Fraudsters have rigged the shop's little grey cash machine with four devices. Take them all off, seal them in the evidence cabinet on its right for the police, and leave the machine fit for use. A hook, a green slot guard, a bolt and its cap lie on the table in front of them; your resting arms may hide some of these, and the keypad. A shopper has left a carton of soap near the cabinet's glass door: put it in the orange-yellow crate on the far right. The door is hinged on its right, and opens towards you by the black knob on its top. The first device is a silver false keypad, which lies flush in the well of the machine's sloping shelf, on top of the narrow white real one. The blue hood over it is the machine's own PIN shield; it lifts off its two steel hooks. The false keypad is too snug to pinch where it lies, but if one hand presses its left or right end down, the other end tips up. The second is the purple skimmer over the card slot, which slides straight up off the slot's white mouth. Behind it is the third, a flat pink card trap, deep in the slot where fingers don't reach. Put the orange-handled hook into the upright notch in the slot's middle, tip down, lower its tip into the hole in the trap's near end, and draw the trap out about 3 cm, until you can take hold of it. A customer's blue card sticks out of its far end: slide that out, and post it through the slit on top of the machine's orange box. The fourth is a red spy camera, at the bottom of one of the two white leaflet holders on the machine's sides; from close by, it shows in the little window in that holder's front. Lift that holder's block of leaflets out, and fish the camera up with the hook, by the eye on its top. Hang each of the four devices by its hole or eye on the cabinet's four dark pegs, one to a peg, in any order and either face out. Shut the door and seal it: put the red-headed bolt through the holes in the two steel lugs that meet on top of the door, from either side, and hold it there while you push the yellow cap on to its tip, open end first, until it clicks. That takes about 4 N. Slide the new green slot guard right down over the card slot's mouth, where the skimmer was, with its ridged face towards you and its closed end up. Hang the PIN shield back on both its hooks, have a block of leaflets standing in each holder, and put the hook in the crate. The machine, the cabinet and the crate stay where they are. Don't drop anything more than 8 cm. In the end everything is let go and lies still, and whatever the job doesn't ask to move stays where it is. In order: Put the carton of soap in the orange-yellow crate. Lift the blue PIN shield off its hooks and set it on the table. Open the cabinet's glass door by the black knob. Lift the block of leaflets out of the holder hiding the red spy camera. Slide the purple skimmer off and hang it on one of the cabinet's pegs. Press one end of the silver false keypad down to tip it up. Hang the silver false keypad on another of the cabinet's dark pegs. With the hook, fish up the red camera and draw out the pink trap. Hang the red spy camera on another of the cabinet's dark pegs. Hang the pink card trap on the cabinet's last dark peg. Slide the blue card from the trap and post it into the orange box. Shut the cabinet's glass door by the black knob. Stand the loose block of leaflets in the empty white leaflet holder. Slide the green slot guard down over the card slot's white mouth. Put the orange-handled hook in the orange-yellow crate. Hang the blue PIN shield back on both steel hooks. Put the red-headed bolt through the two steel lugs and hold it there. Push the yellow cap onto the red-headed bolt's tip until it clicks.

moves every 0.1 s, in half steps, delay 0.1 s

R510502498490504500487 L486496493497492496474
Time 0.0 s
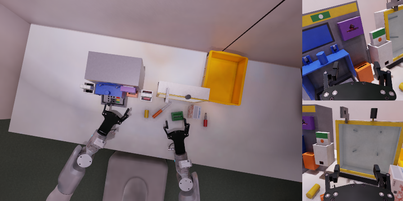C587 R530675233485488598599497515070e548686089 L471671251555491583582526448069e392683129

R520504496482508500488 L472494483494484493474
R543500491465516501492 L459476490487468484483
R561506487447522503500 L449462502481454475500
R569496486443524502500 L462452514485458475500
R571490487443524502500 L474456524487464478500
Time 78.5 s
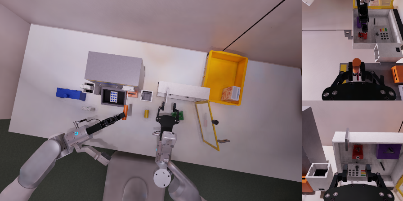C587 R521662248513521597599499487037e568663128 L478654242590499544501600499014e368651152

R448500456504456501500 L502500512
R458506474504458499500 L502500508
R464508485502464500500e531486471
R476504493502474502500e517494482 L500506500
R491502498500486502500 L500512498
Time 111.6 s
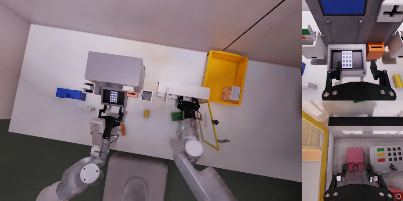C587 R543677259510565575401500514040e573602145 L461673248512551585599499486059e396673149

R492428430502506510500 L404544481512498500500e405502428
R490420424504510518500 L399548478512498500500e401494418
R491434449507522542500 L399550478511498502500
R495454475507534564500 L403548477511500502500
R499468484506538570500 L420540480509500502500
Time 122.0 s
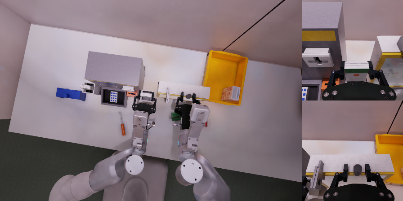C587 R537649258512549586599500486035e576636140 L498661263513533594599500487044e423662164

hold
hold
R498488490500500500534 L502508500
R498476482500500500534 L502512500
R498472460502496500523 L500516500
R498476439502494500507 L500518500
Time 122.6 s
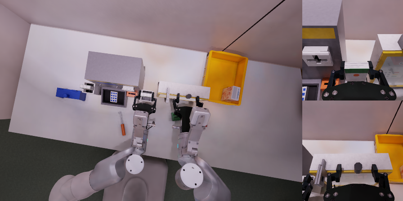C587 R537646255512549587599501486065e578636139 L498663263513533594599500487044e423662164

R502534440500490500500 L500516500
R504586450500486500500 L500514500
R508618449498486498500 L500508500
R505620448496484499500 L500504500e493492508
R505620448496484499500 Le494490509
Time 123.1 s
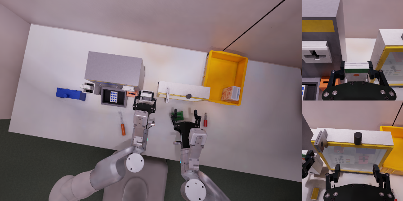C587 R536658242502547589600501498068e587640125 L498666262513533593599499486044e422663163

R507618447498486498500 L498496500
R505616446498486498500
R505614446496484499500e513518442
R505598454496488499500e509516453
R507584464496492501500
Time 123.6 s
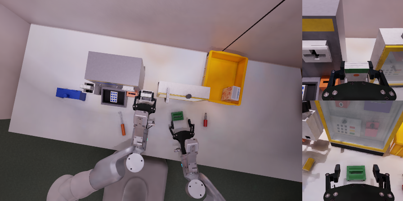C587 R536684230489546588599500512068e592644110 L498666263513533593599500486044e421662164

R505556474498494500500
R507538482498496498500
R502520491 Le495492507
R503512495 Le495492507
R502506498
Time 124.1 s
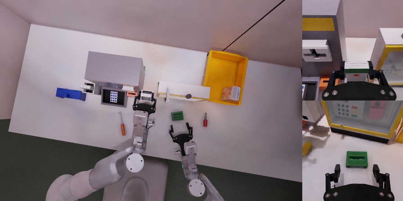C587 R537694226486546587599500516068e593645106 L498666262513533593599499487044e421661165

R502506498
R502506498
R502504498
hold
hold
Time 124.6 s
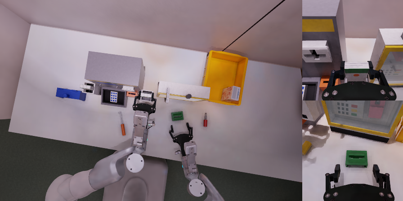C587 R537694226486547587599500516068e593645106 L498666262513533593599500487044e421661165

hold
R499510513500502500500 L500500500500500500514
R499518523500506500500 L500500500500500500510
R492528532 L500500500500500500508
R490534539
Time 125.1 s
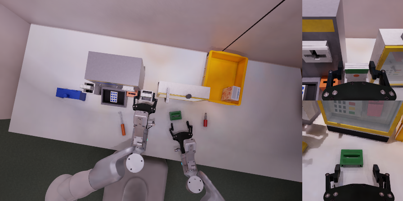C587 R537698229488547587599500514068e592647108 L498666262513533594599500487053e421661165

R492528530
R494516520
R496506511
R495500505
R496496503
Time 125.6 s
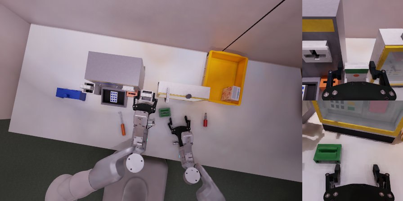C587 R537703234488547587599500513068e588651113 L498666262513533593599500487053e421661165

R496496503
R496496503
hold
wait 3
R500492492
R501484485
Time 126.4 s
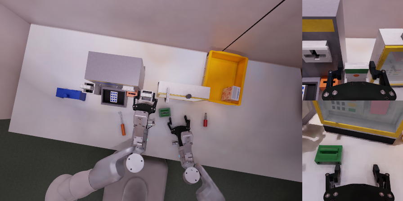C587 R536702234488547587599500514068e588650113 L498666262513533593599500487053e421661165

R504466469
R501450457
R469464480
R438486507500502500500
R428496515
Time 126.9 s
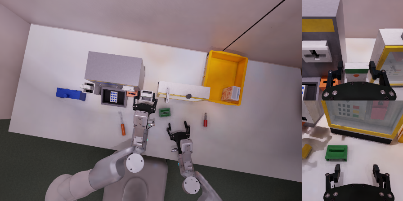C587 R534695228489547587599500513068e591647109 L498666262513533593599500487053e421661165

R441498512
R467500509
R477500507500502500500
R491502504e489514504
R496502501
